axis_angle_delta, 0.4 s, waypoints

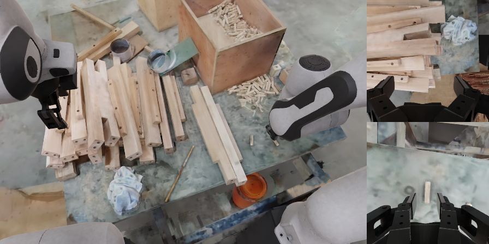R 289 -309 57, -6 -1 -100, -30 95 1, 30. L 337 299 315, 2 1 -100, -100 1 -2, 85. Camera -67 72 882, 48 -8 -87, -18 -98 -1

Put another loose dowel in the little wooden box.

right position: -0.3 0.1 -3.2; rotation: 0.01 -0.01 -1.00 2.5; gripper: 3.0
